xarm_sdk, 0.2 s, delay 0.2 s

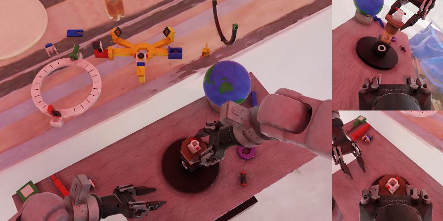R 432 20 33, 0 54 -84, 100 -1 -1, 64. L 314 90 -46, 43 -76 -49, -61 -64 47, 53. Camera 99 29 882, 45 8 -89, 18 -98 0
right.set_servo_cartesian([431.6, 20.0, 32.9, -179.7, -33.0, 89.1])
right.set_gripper_position(534)
left.set_servo_cartesian([314.5, 90.4, -46.3, 136.8, -47.2, -8.6])
left.set_gripper_position(442)

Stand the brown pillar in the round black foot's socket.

right.set_servo_cartesian([431.7, 20.3, 22.2, -179.8, -32.9, 89.3])
right.set_gripper_position(193)
left.set_servo_cartesian([314.5, 90.6, -46.5, 136.7, -47.2, -8.6])
left.set_gripper_position(446)
